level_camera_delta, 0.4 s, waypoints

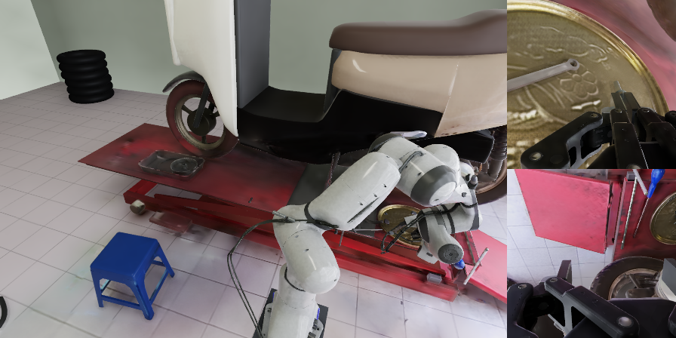R 918 503 576, 17 87 46, -93 -2 37, 89. L 725 869 890, 33 47 82, 89 -44 -10, 8. Camera 900, 0 54 84, 100 0 0

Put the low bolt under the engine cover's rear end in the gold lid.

L500501500500500500494
